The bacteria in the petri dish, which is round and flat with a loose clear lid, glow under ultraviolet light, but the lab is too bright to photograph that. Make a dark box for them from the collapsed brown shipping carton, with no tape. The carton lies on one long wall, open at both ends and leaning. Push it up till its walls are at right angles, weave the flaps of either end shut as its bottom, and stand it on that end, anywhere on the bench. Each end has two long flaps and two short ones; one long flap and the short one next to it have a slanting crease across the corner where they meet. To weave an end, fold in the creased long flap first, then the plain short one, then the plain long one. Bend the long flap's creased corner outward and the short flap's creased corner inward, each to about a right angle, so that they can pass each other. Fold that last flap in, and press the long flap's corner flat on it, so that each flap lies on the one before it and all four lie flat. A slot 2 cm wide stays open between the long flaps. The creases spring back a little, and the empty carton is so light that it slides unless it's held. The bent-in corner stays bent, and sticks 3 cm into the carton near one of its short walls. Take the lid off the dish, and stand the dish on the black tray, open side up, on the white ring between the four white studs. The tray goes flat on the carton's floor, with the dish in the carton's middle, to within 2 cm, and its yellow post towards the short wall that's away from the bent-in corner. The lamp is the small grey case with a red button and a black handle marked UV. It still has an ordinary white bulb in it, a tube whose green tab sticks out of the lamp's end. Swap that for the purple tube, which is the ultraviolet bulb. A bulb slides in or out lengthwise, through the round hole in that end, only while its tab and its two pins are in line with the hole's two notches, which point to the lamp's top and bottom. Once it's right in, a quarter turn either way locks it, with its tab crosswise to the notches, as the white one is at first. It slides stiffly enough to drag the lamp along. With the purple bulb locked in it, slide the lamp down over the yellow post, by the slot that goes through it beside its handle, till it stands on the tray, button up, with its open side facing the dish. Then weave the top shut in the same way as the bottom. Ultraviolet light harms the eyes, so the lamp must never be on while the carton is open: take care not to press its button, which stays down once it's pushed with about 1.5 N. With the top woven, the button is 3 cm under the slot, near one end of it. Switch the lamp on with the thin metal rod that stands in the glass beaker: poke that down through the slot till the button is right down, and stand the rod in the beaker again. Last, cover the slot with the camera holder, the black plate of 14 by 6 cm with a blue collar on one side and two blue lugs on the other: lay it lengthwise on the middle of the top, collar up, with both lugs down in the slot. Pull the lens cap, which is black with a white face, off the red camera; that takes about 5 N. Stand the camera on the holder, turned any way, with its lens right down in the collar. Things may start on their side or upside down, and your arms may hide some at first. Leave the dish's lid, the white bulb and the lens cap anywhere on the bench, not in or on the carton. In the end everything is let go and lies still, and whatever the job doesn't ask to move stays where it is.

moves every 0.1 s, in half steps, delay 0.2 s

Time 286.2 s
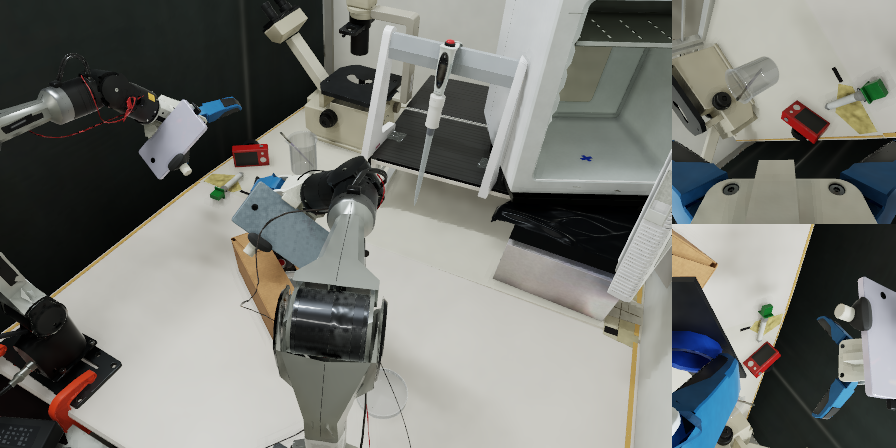C544 R467650426448563557428432510040 L434657486546572552425563479121

R516510491512486470490 L490524576513498528500
R518512492512486468490 L503530570514502531500
R517512489513484466490 L510536568513504533500
R516510493512486470490 L514532557513502528500
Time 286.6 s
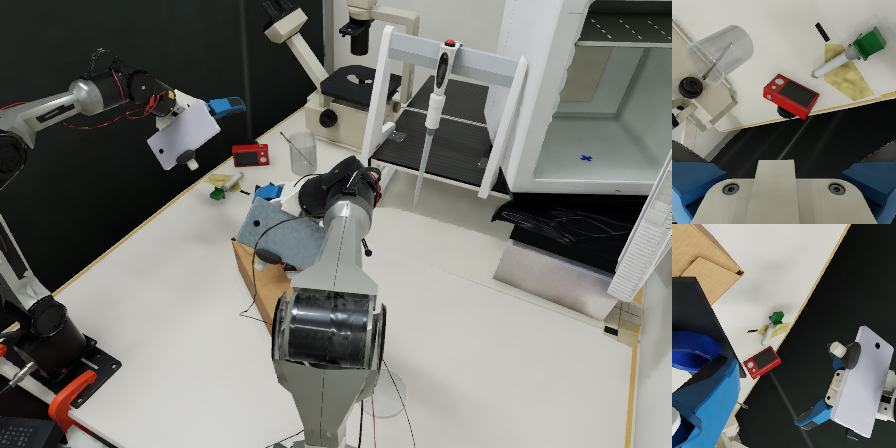C544 R468652423453568556417444499040 L431662499532576556415550481121

R518510492512484470490 L520540553512504530500
R520512493513482466490 L528546549513506533500
R517508494511484472490 L527536541511506528500
R518510492512484470490 L531540538512508530500
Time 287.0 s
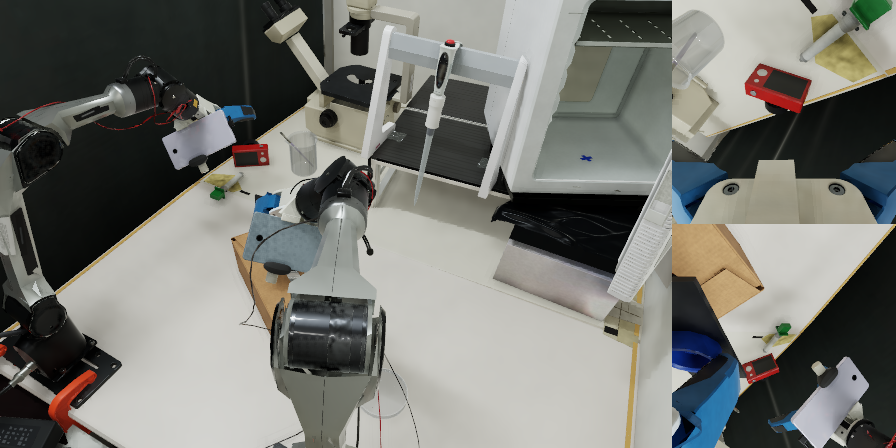C544 R468655421458573554410457488040 L433670509519578559407534485121

R518510492512482468490 L534544539513508533500
R516508493511484472490 L531534531513508527500
R517508496511484472490 L532538529513508527500
R517508496511484472490 L531536531514508525500
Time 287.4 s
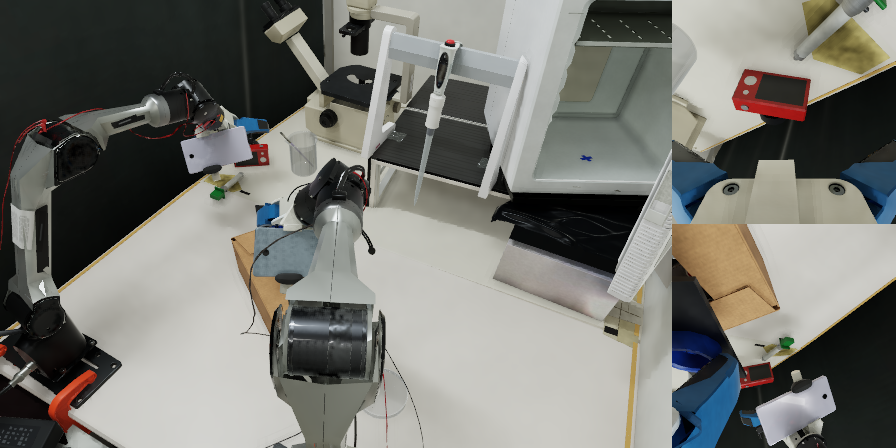C544 R470657418463577553407472477040 L437680515508578562402517491121

R517506496512484475490 L533532532514506525500
R515502501510488480490 L524518520511504517500
R515508499511486476490 L515502510508502507500
R517514496512482470490 L510490506506502500500
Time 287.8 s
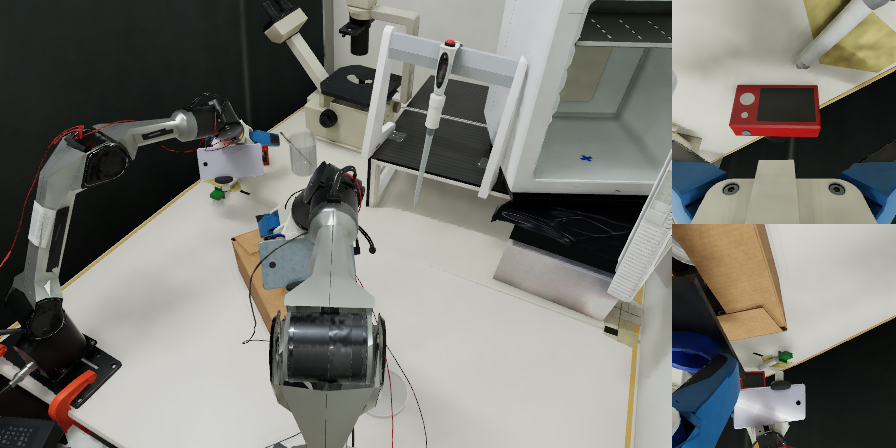C544 R471659416468579552407484467040 L441688519499576566400502496121

R516510498509484476490 L509484505507502498500
R514512503508492484490 L509486504505502498500
R510510508507498492490 L509486504
R507512509506500496490 L510488502
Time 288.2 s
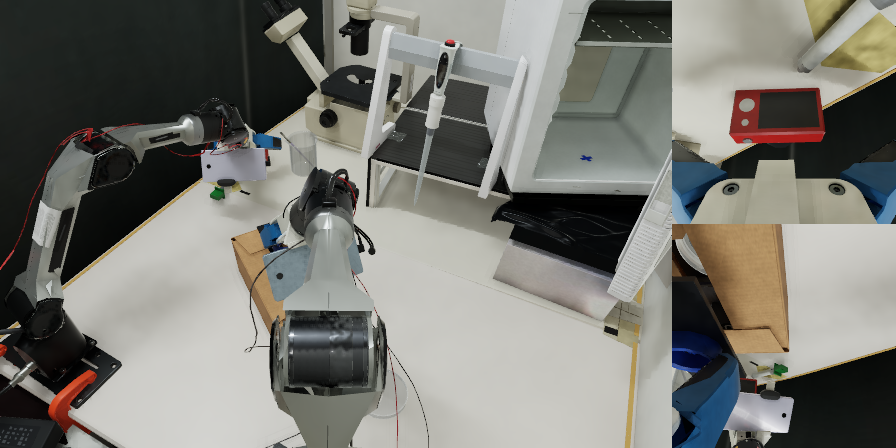C544 R471662413473582551409496458040 L442689520497575566400499496121

R508512512505500498490 L510490502
R508512512505500498490 L509492499
R506512511 L506494500
R506514511 L502496501
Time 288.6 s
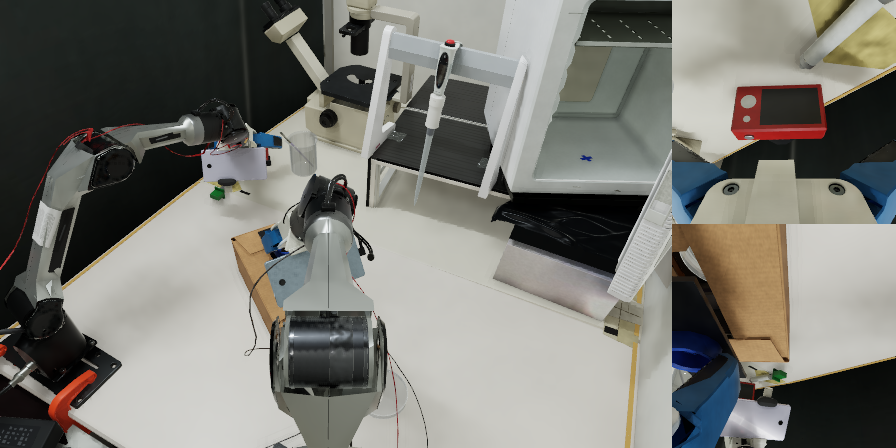C544 R472665413473582551410498456040 L442689520498574567400500497121

R506508513
R506504513
R506502513
R506502511
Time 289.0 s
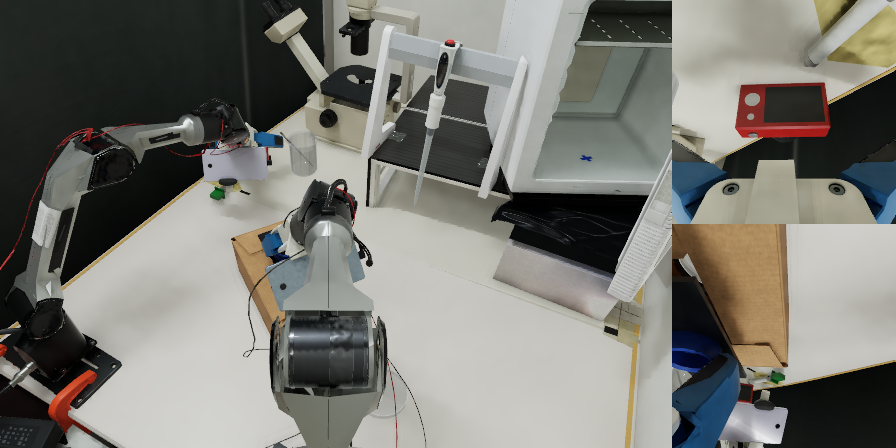C544 R472667413473582551411499455040 L443688520498574568400500497121

R506502511
R506504511
R505502508
R504502506
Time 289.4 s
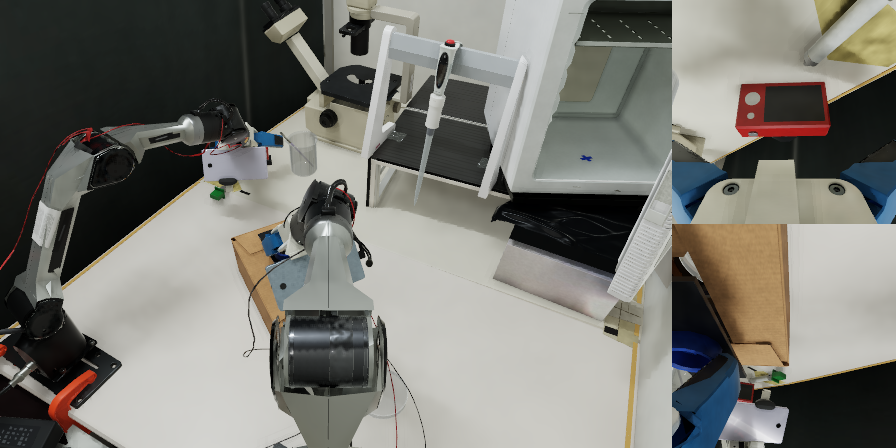C544 R472667413474581552410499456040 L443688520498573568400500497121

R503500503
hold
hold
hold
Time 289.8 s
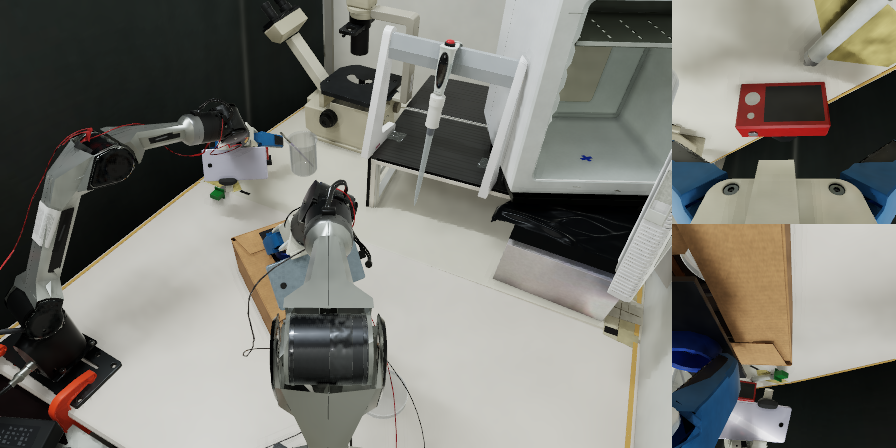C544 R472667414474581553410500456040 L443688520498573568400500497121

R497504497 L498518510
R492508493 L498538523
R494506493 L497550531
R495500496 L495560536
R494494498 L495554536
R494494498 L497542535
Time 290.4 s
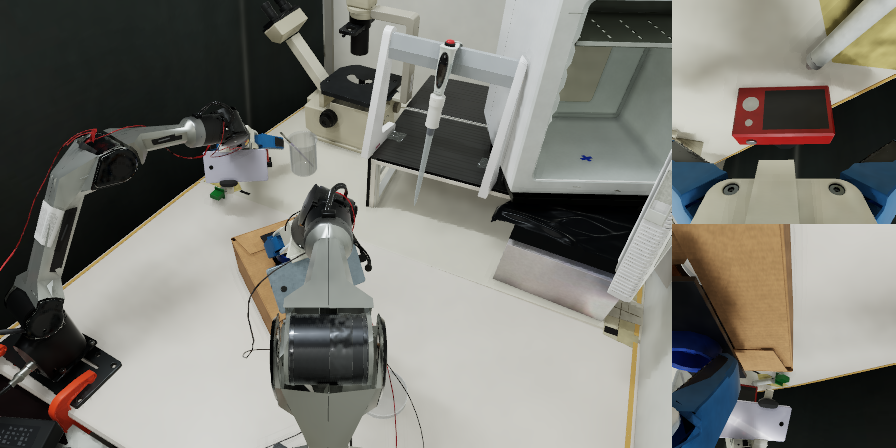C544 R472669414474581552410499457040 L443692523499573568400501498121

R494494498 L499528525
R494502498 L501516515502500501489
R496510499 L502510507502500501489
R498514499 L500508504501500503482
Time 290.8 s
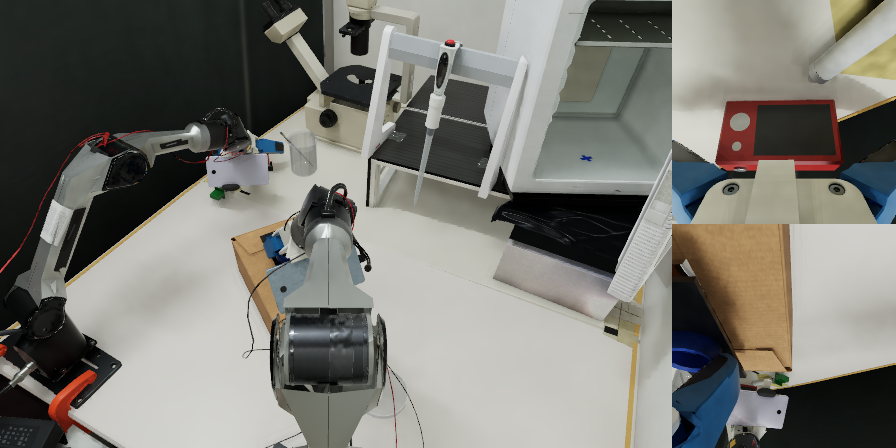C544 R472669414474581552410500456040 L442698527499574568400501497119

R497514501 L501510503499500502487
R497512501 L500512500499498502494
R497514501 L498512499499498502488
R498518499 L496512499497498501488
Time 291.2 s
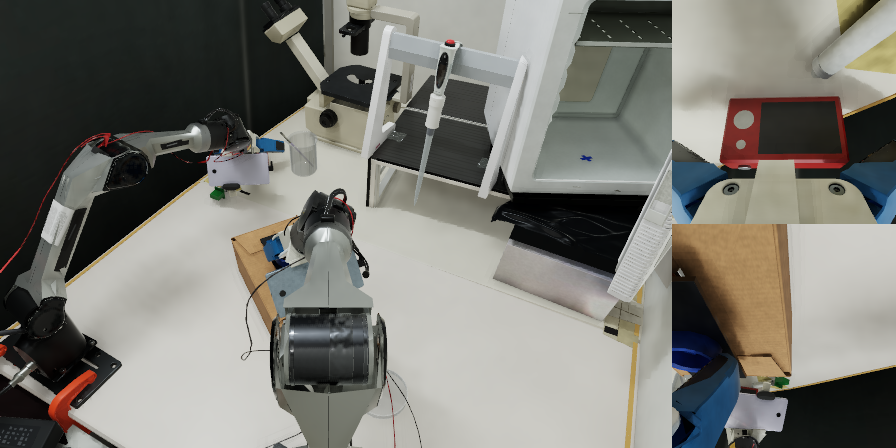C544 R472671414474581553410499457040 L443697528499573569400501498099

R498522499 L497510497497500501489
R498518499 L497510497497500501489
R498510499 L497510497497500501479
R499506502 L497508497497498501479
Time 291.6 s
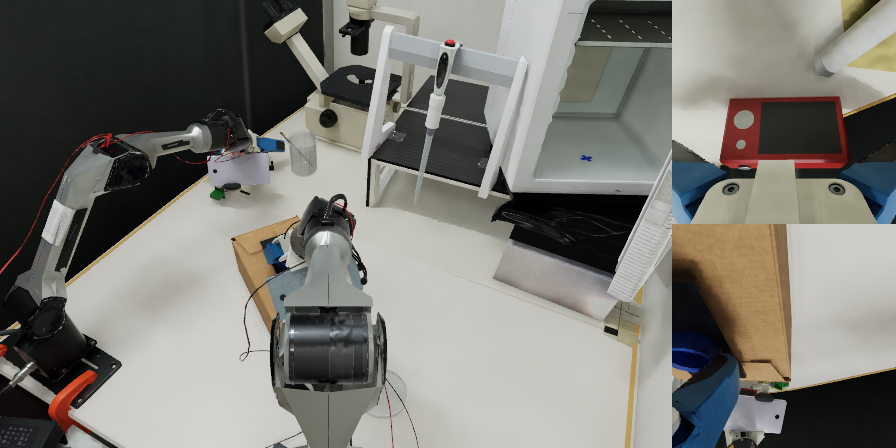C544 R472673413474581553410499457040 L443697529499572569400501497098

R499504502 L497508497497498501479
R498504499 L497508497
L500506496
L500506496
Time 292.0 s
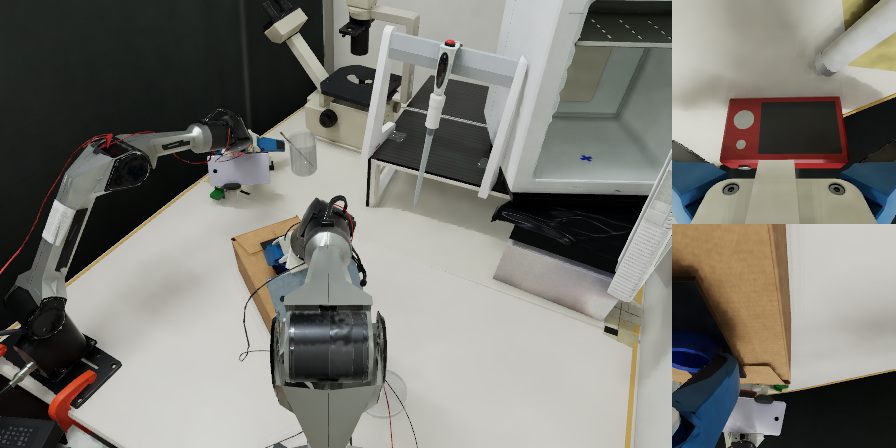C544 R472673413474581553410499457040 L443697529499572569400501497098

L500506496
L499506497
L501504498
L499504497
L499504497
L501504498
L501504498
L499504497
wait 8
R500502500500500500514 L500492496
R500504500 L501482492
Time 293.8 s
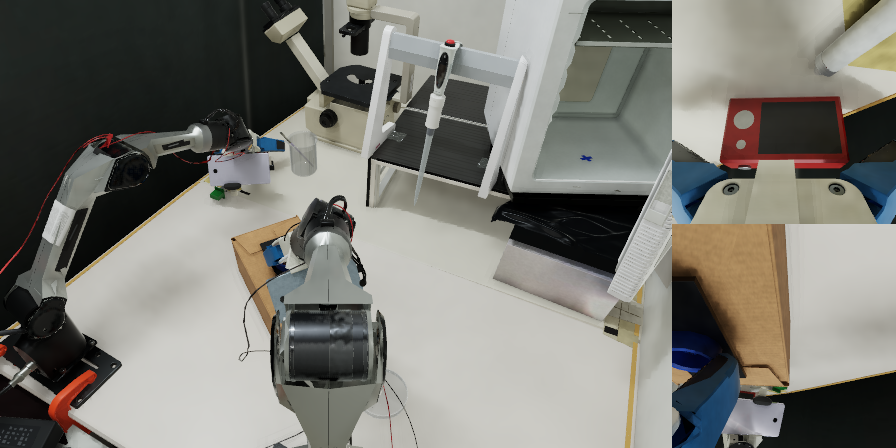C544 R471674413474581553410500457040 L443697529499572569400501497098

R500504500500500500520 L500474483
R500504500500500500512 L497468473
R501504498500500500506 L497464469
R501506498 L497460469
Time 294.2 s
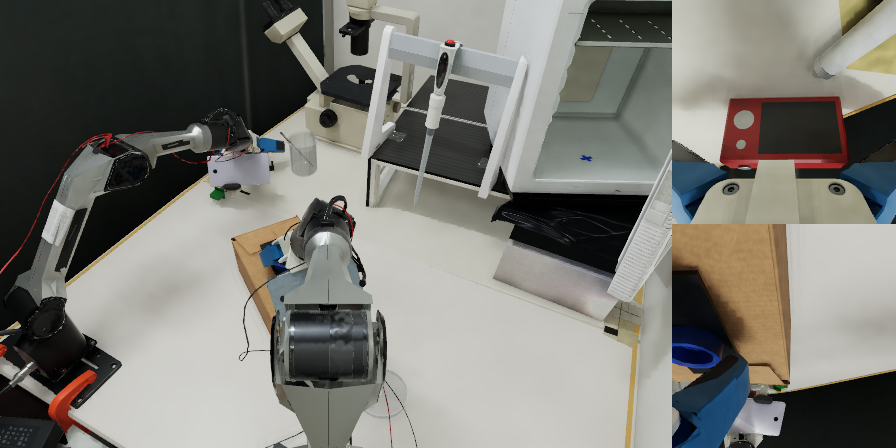C544 R471673414474580553410500457060 L443697527498573568400501497098

R504480491 L496454471
R507456488 L497450475
R507454488 L498448489507502498490
R509446488 L499448502510502497490
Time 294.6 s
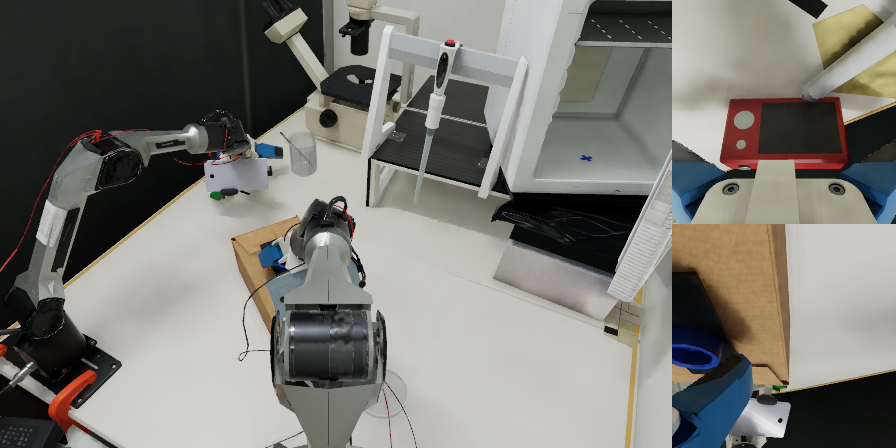C544 R471673413473581553410499456063 L442697520498575566400500496098

R511450489 L502448511510502497490
R511452487 L502448516510502497490
R513458488 L504448517511502498490
R513464490 L504448517511502498490
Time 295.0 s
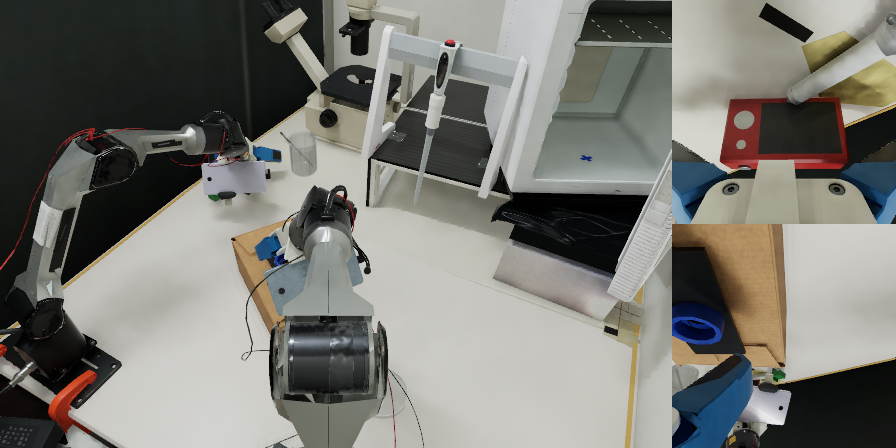C544 R471666412473580553411499455063 L441697517497576565400499496098

R512468492 L504452517510502497490
R512470492 L507454516508502495490
R512470492 L508460514508502495490
R512470492 L508470514506500496490
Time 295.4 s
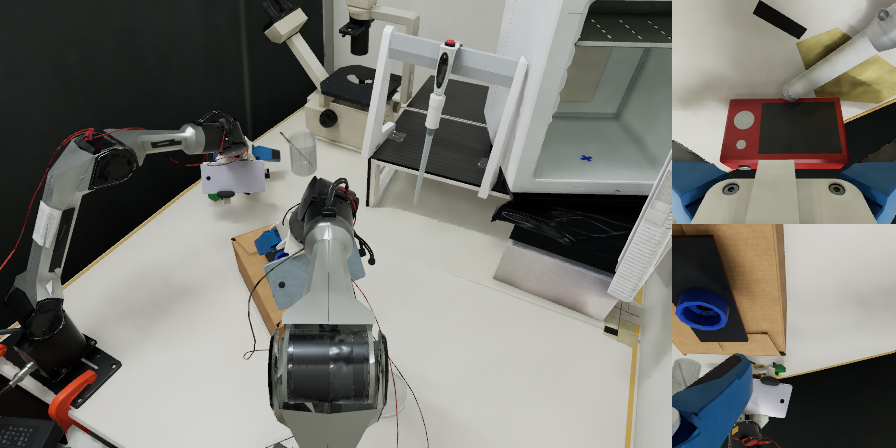C544 R471662411473581553411499455063 L440696517496576565400498496098

R511472494 L507484509
R510478495 L507494505
R510484495 L502504501
R510488495 L501506498
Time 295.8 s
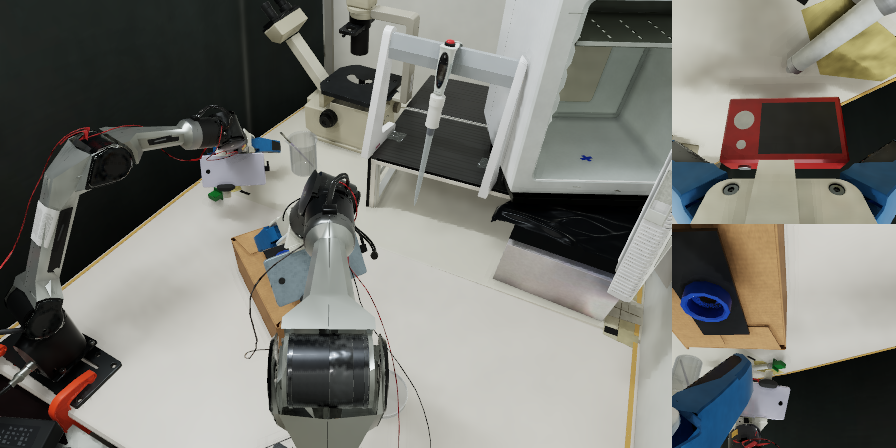C544 R472659410473581552411499455063 L441691519498574568400500496098

R510488497 L501506498
R510488497 L501506498
R510488497 L500506500
R508490497 L503504499
R505494498 L500504500
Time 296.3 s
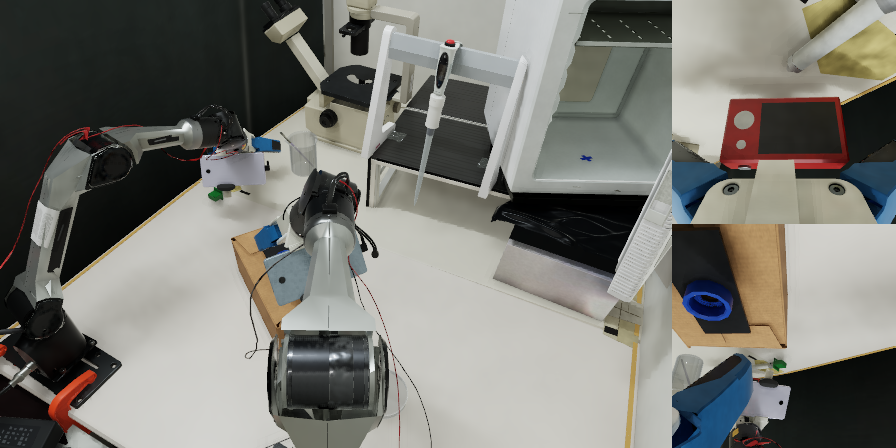C544 R472658410473581553410499456063 L441691519498573568400500496098

R503498499 L500504500
L501506498
L501504498
hold
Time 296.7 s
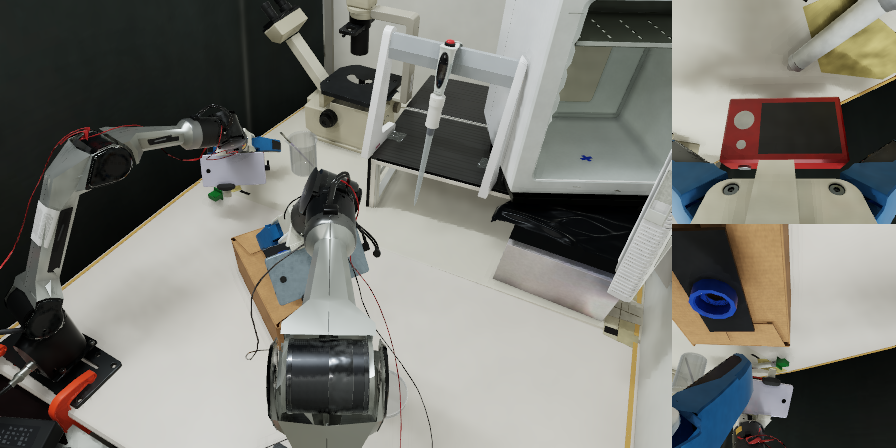C544 R473657410474581553410500456063 L441691519498573568400500496098

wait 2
L498478499
L498456499
L491434495496514500490
L485414488492526499490
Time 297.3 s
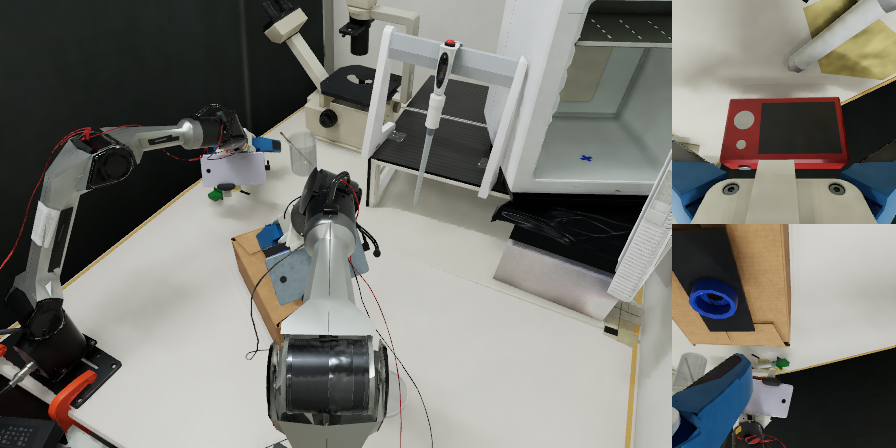C544 R473657410474581553410500456063 L441691519498574567400500496098

L482420491494528500490
L484426481494532500490
L490436466493538502490
R503484499500508511508 L503446448491546501490
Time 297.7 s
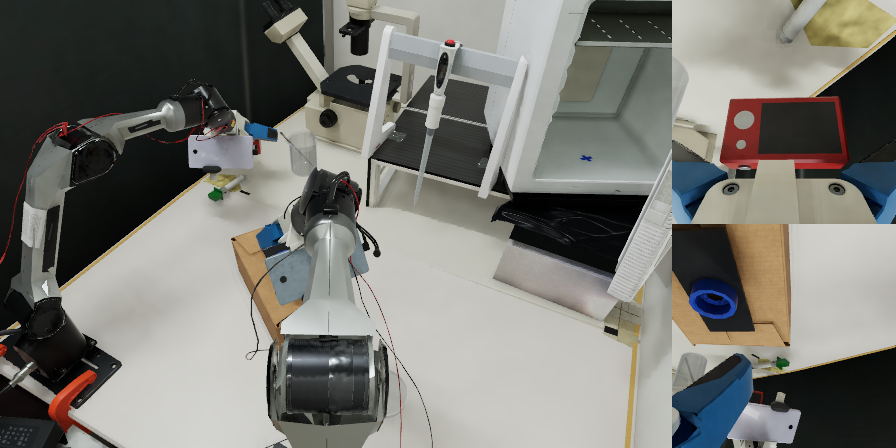C544 R473657410474581553410500456063 L440679518506577564400500509098

R505468498501518524508 L512450440494550500490
R501456503502524535505 L517456438496550499490
R495450509501526541500 L520460437499550497490
R490458520499524542500 L523462436501550496490
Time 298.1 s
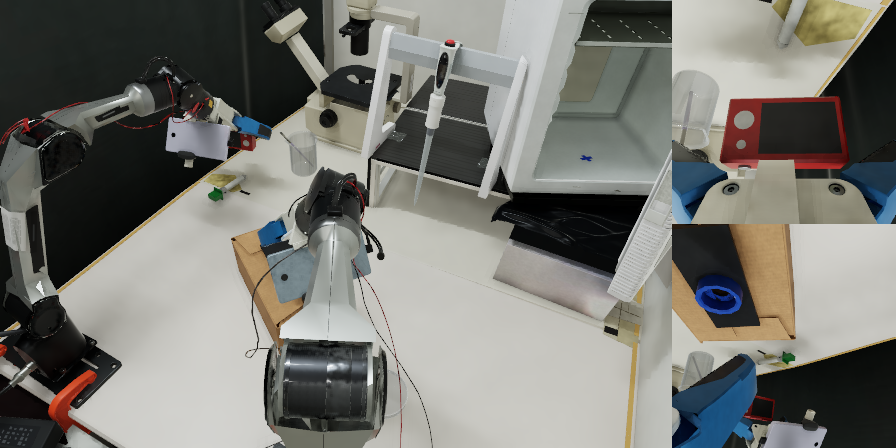C544 R475655410473579555408495461071 L441671509520581556406500534098

R490460531496522544500 L524460437503548493490
R489464539496520544500 L526458437505548491490
R488472542494518545500 L526456437509548488490
R487478544491518546500 L524456437513546488490
